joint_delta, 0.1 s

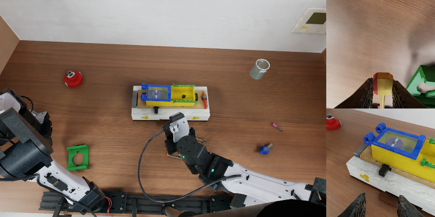R joints 59 68 24 19 27 12, 243 6 165, 81 46 -37, 49 -87 0, 29. L joints 44 108 75 -69 -6 24, 194 460 61, -22 -10 -97, 34 -94 1, 18. Camera -32 33 836, 45 0 -89, 3 -100 2

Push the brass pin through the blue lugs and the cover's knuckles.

R541468522424515559501 L486458465496551521483
